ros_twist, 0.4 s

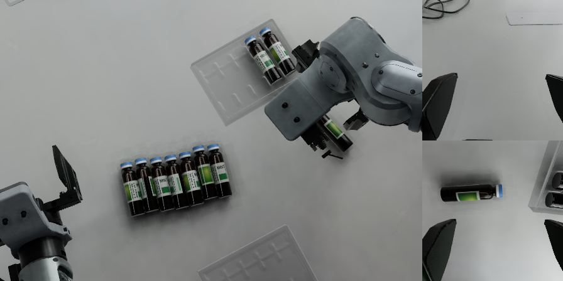R 277 -213 63, 1 -3 -100, 98 18 0, 79. L 358 155 71, 94 -10 -32, -10 -99 3, 82. Camera 153 8 848, 17 -8 -98, -44 -90 0

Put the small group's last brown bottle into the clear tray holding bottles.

right_twist: {linear: {x: -0.038, y: -0.008, z: -0.035}, angular: {x: 0.02, y: 0.04, z: 0.06}}
right_gripper: {position: 0.080}
left_twist: {linear: {x: 0.000, y: 0.000, z: 0.000}, angular: {x: 0.00, y: 0.00, z: 0.00}}
left_gripper: {position: 0.082}
